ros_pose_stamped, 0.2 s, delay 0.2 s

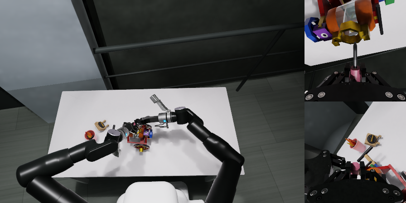R 469 60 235, 10 92 -38, 57 -36 -73, 15. L 449 79 224, 55 -33 -77, 49 87 -2, 15. Camera 50 -2 1277, 46 -3 -89, -6 -100 0
right_pose: {position: {x: 0.4689, y: 0.0599, z: 0.2353}, orientation: {x: -0.799, y: -0.224, z: -0.209, w: 0.517}}
right_gripper: {position: 0.0152}
left_pose: {position: {x: 0.4494, y: 0.0789, z: 0.2241}, orientation: {x: 0.235, y: 0.911, z: -0.097, w: 0.324}}
left_gripper: {position: 0.0150}

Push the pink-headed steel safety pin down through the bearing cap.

right_pose: {position: {x: 0.4675, y: 0.0612, z: 0.2367}, orientation: {x: -0.798, y: -0.224, z: -0.208, w: 0.520}}
right_gripper: {position: 0.0000}
left_pose: {position: {x: 0.4497, y: 0.0791, z: 0.2241}, orientation: {x: 0.234, y: 0.912, z: -0.098, w: 0.321}}
left_gripper: {position: 0.0300}
